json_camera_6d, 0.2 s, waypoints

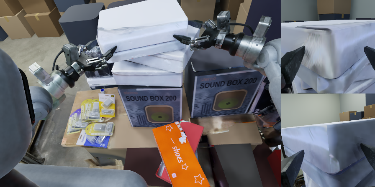R 132 -218 605, -84 -39 37, 53 -70 48, 88. L -113 -173 615, 66 -69 30, 72 45 -53, 88. Camera 921, -16 -64 -75
{"right": {"position": [0.132, -0.218, 0.605], "rotation": [-0.074, -0.604, -0.793, 0.534, -0.696, 0.481], "gripper": 0.088}, "left": {"position": [-0.113, -0.173, 0.615], "rotation": [-0.229, -0.566, -0.792, 0.719, 0.450, -0.529], "gripper": 0.088}}

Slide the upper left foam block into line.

{"right": {"position": [0.133, -0.216, 0.609], "rotation": [-0.070, -0.603, -0.795, 0.523, -0.701, 0.485], "gripper": 0.088}, "left": {"position": [-0.114, -0.169, 0.618], "rotation": [-0.229, -0.568, -0.790, 0.713, 0.455, -0.534], "gripper": 0.088}}
